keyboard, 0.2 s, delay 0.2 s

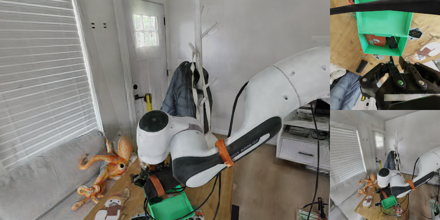R -78 488 522, -11 92 37, -90 6 -43, 23. Camera 597, -2 36 93, 100 6 0

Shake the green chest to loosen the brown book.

> a5 s3 e1 x1
